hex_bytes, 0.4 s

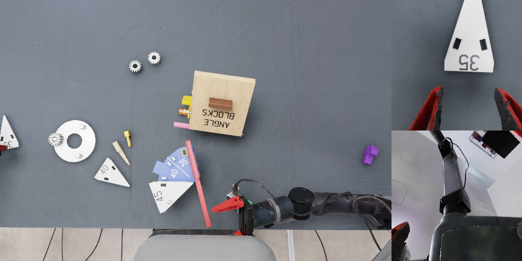R 48 756 -148, -95 -24 -21, 4 56 -83, 98. L -625 924 46, -4 99 17, 97 0 22, 48. Camera 995, -1 99 11, 100 1 0

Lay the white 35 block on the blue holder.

99D8E16589B2A50C6600C80080080080080080083A
